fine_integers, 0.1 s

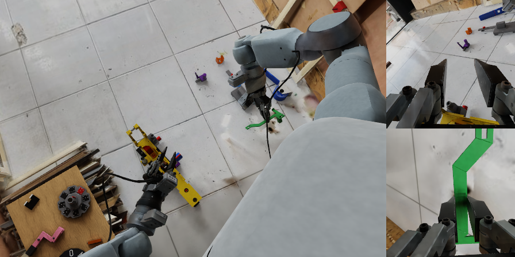R 149 -458 53, -60 22 -77, 71 -29 -64, 13. L 320 -101 261, 33 -89 -30, -85 -15 -50, 31. Camera 124 44 1181, 19 -26 -95, -80 -60 0
14857,-45771,5297,-20888,-14195,5412,1346,32046,-10111,26085,14338,-17474,15728,3060

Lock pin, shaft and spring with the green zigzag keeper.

15233,-45132,6019,-20791,-14263,5250,0,32057,-10110,26070,14328,-17466,15736,3088
